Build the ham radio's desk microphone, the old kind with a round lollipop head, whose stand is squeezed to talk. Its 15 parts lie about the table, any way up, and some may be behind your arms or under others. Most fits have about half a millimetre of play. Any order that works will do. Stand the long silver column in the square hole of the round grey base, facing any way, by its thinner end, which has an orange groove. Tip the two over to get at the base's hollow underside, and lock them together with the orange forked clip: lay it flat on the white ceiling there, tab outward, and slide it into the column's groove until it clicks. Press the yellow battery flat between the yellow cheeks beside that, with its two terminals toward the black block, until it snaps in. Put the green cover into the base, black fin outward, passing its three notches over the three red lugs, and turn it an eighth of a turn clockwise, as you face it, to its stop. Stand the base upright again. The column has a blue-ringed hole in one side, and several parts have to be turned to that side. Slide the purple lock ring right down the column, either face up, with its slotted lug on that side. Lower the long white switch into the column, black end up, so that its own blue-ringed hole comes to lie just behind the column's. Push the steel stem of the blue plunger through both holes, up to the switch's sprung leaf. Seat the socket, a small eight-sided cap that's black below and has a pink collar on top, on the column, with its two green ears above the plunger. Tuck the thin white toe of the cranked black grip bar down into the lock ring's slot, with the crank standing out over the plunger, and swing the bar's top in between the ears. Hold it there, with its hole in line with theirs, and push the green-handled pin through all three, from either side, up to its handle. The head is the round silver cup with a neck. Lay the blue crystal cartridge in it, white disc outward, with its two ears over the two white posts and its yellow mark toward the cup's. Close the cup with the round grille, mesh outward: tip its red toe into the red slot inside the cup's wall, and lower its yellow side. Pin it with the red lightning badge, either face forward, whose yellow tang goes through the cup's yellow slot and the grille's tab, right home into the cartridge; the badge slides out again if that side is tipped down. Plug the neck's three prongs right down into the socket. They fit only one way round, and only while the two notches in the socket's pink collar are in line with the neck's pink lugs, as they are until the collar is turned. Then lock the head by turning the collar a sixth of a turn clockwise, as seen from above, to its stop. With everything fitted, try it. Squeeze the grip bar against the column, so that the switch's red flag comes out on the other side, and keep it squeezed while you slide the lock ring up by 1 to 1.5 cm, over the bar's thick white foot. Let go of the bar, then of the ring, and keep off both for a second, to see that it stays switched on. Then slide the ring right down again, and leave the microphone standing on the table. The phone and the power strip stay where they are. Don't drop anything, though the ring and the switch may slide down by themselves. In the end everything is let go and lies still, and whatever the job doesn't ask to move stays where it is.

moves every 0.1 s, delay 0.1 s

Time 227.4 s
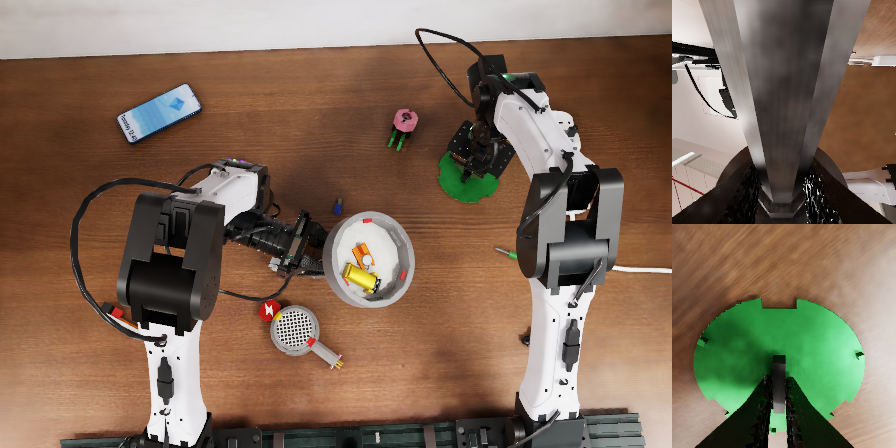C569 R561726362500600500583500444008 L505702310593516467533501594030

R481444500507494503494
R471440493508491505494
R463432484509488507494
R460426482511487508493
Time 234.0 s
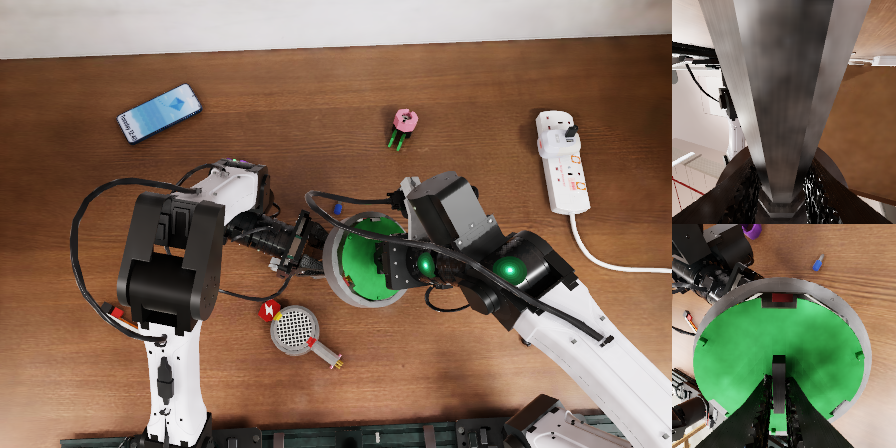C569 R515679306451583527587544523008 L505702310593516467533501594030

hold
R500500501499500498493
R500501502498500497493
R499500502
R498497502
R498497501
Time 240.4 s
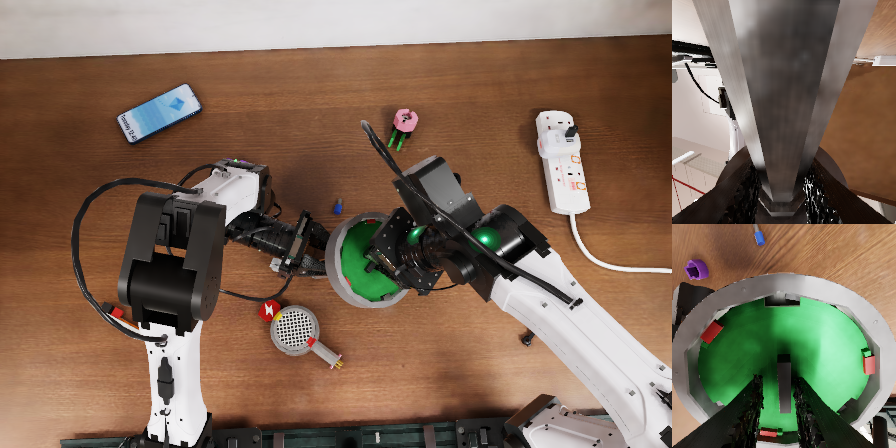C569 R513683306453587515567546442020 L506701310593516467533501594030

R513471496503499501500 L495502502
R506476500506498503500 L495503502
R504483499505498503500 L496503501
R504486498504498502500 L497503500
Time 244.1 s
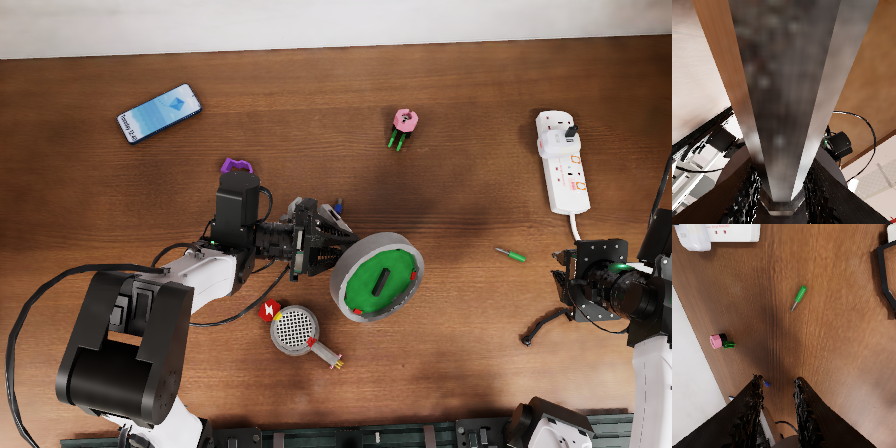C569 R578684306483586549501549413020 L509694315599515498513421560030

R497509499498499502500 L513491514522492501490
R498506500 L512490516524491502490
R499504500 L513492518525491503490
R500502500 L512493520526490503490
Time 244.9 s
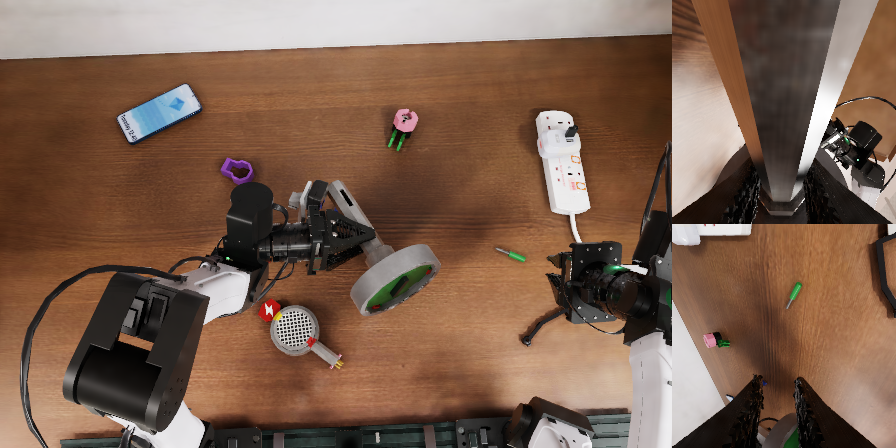C569 R577686305481586547501548412020 L515693318598516512514403517030

L512492527531487505490
L511493528530486506490
L511494529530486506490
L511493530530485506490
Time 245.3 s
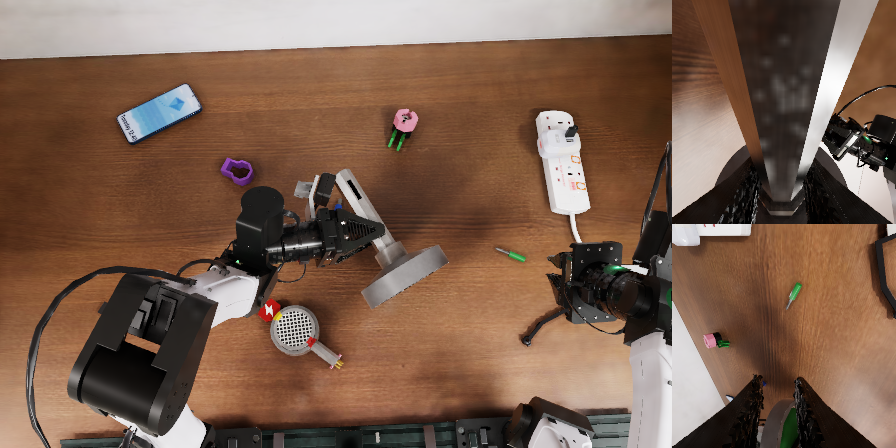C569 R577686305481586547501548412020 L518692321597517519518402494030

L510494531530485507490
L510496531529485508490
L509497532530484508490
L509496533530484508490
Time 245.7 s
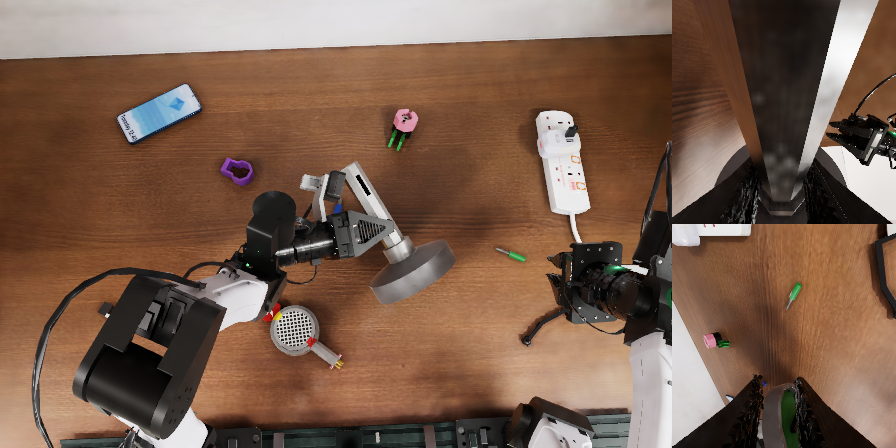C569 R577686305481586547501548412020 L521692323595518527526408471030

L508496533530484508490
L507495533530484509490
L507494533531484510490
L507491533531484510490
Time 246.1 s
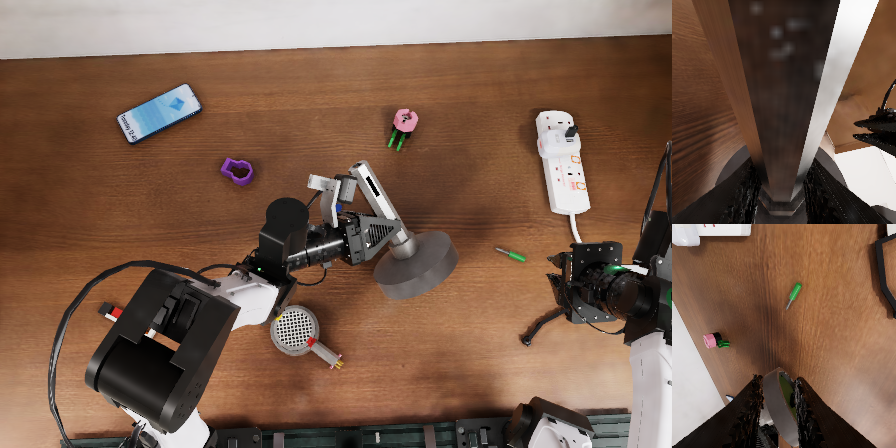C569 R577686305481586547501548412020 L524695325591520535536420452030

L506485533532484510490
L506478534533484511490
L505479534531484513490
L505481534530484515490
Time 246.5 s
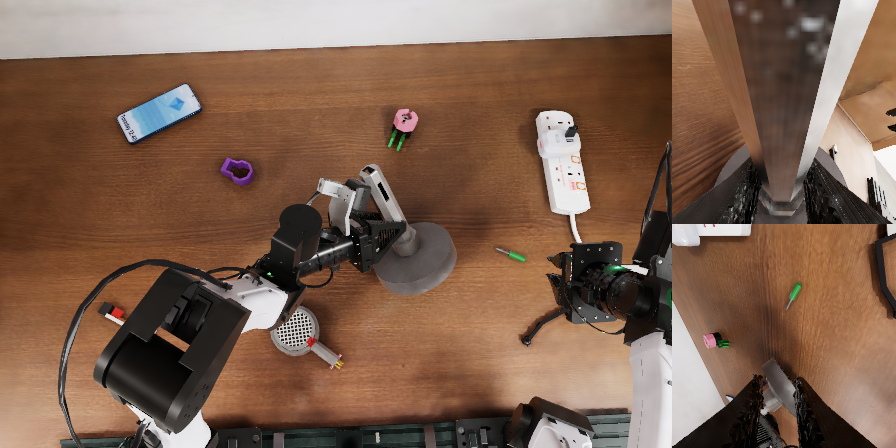C569 R577686305481586547501548412020 L526698326587524542547439437030

L504480536529484516490
L500483538529483518490
L495486539528482520490
L493489539528481520490
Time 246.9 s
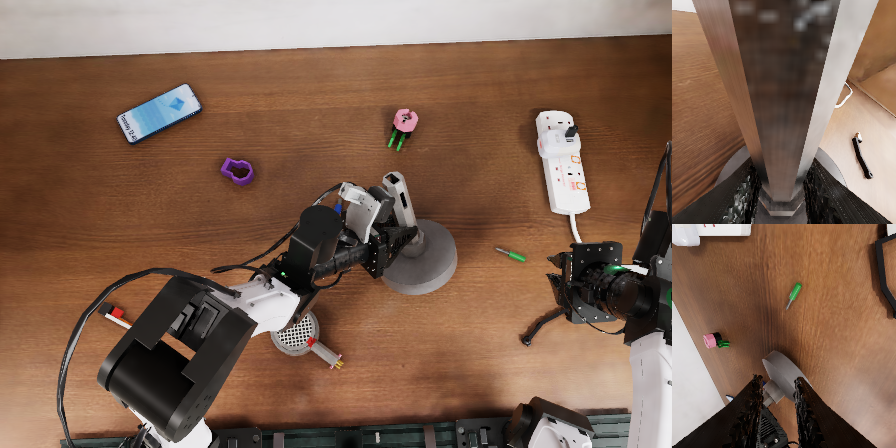C569 R577686305481586547501548412020 L531700326584532544554462425030

L491487539524481515490
L489488538520481512490
L489489537517482511490
L490490535516483510490
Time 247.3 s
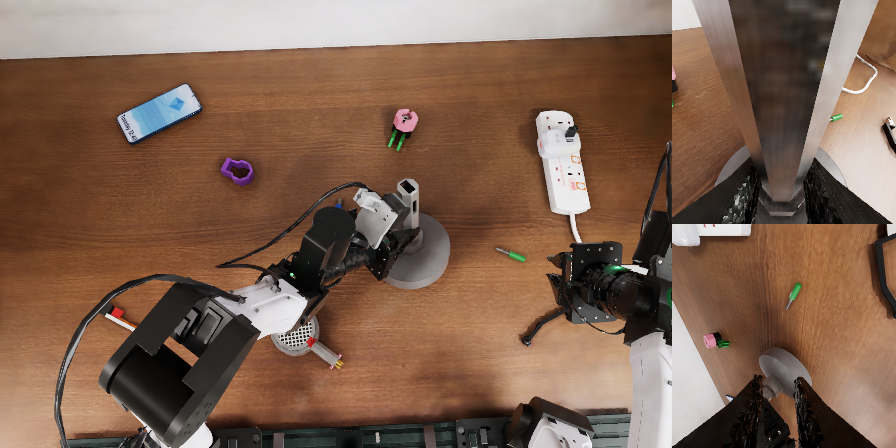C569 R577686305481586547501548412020 L531702327579536549558479421030

L491492533516483510490
L491493533515483510490
L491491533513483507490
L490489532511483504490
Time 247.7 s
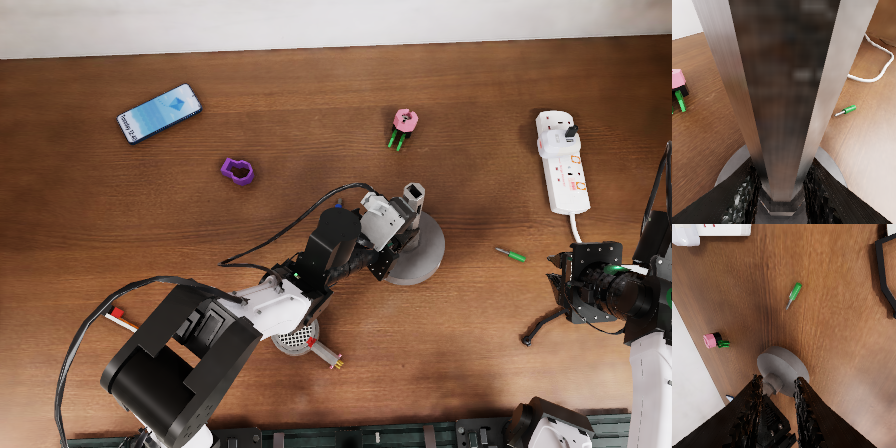C569 R577686305481586547501548412020 L531703328576540551559490420030

L491489531510483502490
L491488531509484502490
L491488531509484501490
L492488530509484501490
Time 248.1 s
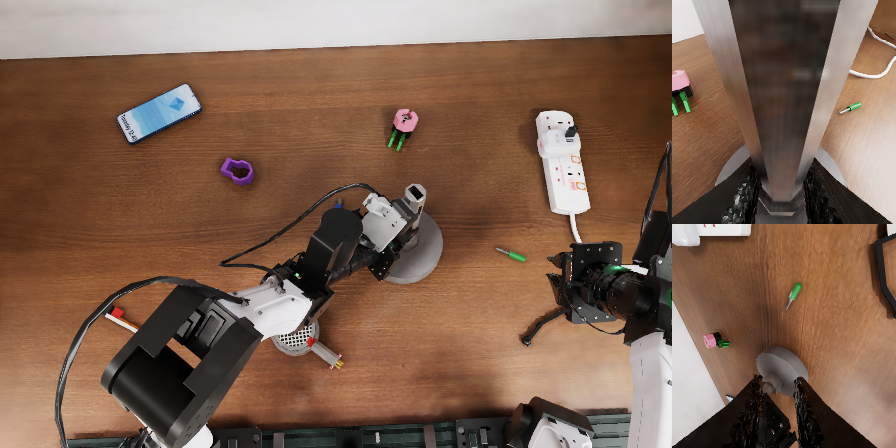C569 R577686305481586547501548412020 L530704328575540553560493420030

L493488528508485501490
L493488525507487500490
L493489521506489500490
L495489515505492499490
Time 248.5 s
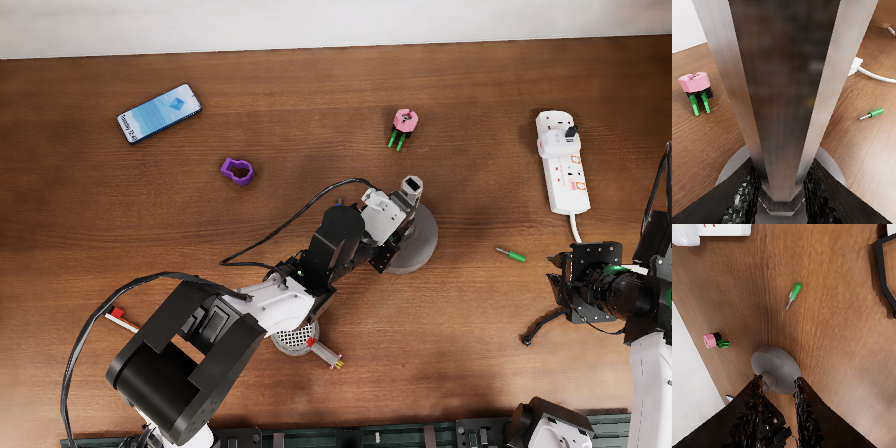C569 R577686305481586547501548412020 L529704333569540560567497425030

L497489511504494499490
L499491507503497499490
L500494503
L500496501
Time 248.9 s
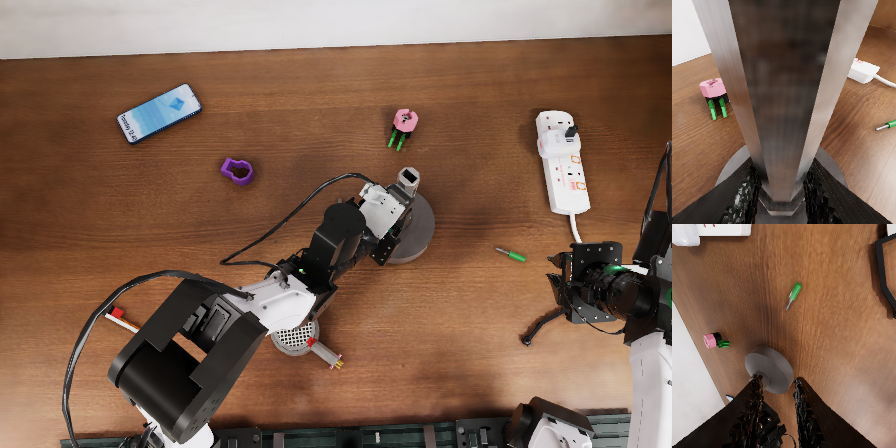C569 R577686305481586547501548412020 L527702336565538565571499430030

L501497499
L501497499
L501497499
L501497499
L501497499
L500497500
L500497500
L501497499
L501498499
L501498499
L500501500
L500504501499500500490
L500505501
L501508500
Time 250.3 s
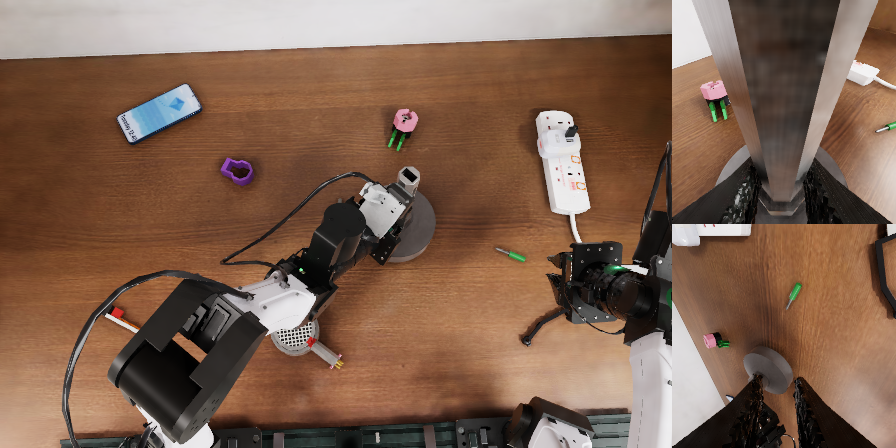C569 R577686305481586547501548412020 L528702336566537566571499430030

L501512500
L500514500
L499519500
L499522498496500502490
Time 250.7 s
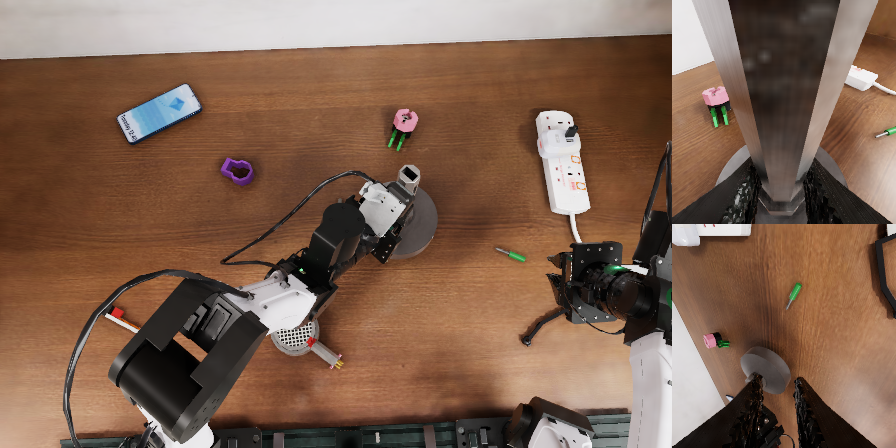C569 R577686305481586547501548412020 L528700337566535566571500430030

L499521497496500502490
L499518497496500502490
L498516498497500502490
L498516498497500502490
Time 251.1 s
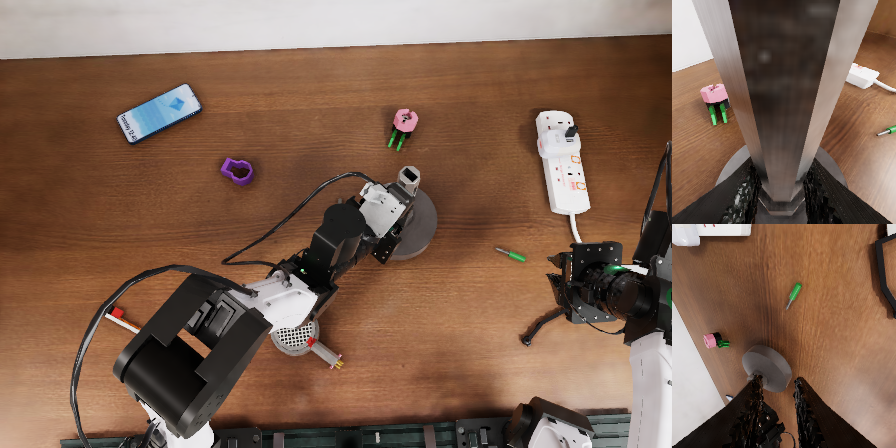C569 R577686305481586547501548412020 L528702337566535566571500430030

L498516498497500502490
L499515497497500502490
L499511497
L499506498
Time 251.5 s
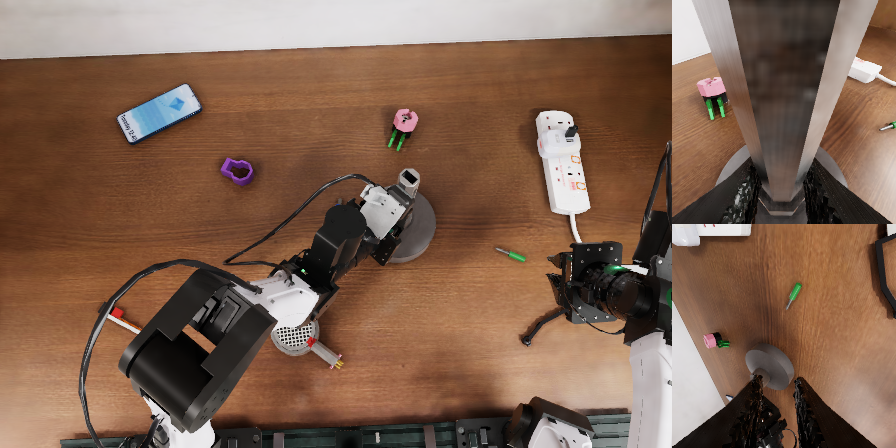C569 R577686305481586547501548412020 L528704337566537566571499429030

L498505498
L498505498
L498505498
L498505498
L498505498
L498505498
L498505498
L498505498
L498505498
L499505498
L499504498
L498504499
L500495501501500499522
L503486502503500498522
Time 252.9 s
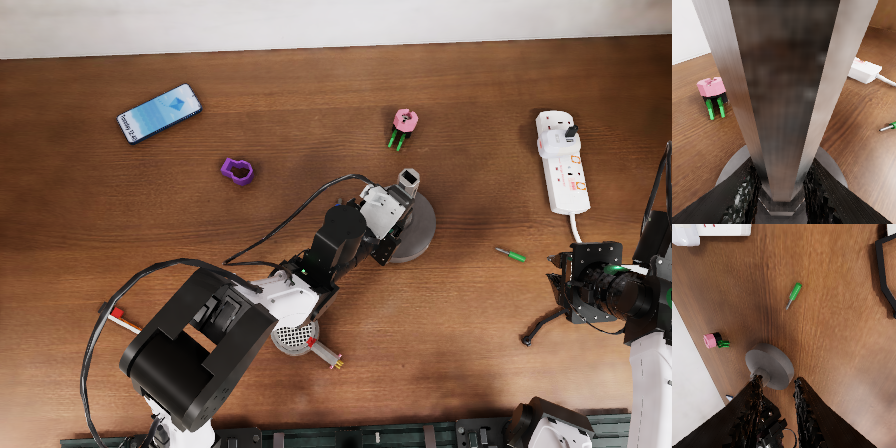C569 R577686305481586547501548412021 L528704337566536566571499430033

L495491495500500500515
L488498489
L486502487497500502500
L484511484495500504500
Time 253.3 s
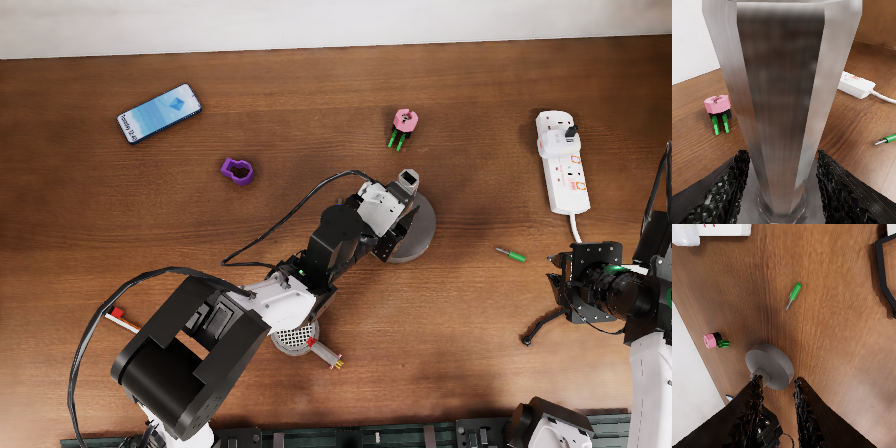C569 R577686305481586547501548412021 L528698337567530567571500429050

L484513485495500504500
L485511486495500504500
L486510488495500504500
L487511488495500504500
